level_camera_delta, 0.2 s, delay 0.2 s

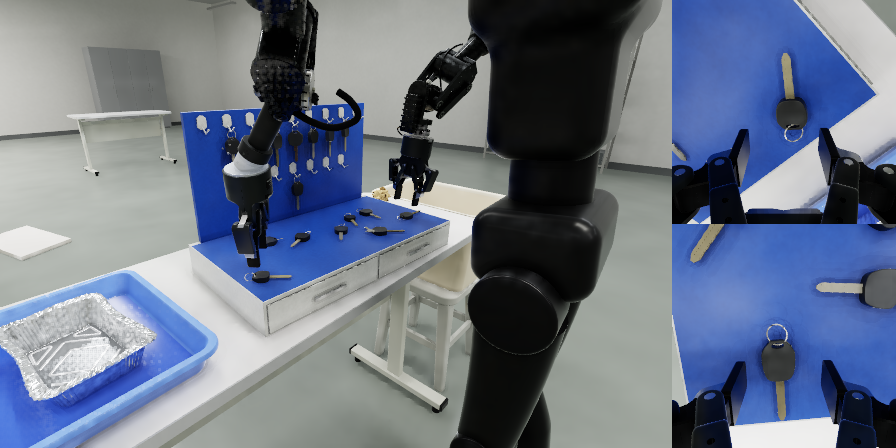R 183 288 914, -13 99 -1, -64 -8 77, 56. L -140 287 591, 0 99 15, -6 15 -99, 56. Camera 410, 0 36 93, 100 0 0

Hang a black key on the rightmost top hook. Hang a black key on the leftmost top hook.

R502504499500497491501 L499504498496495494501
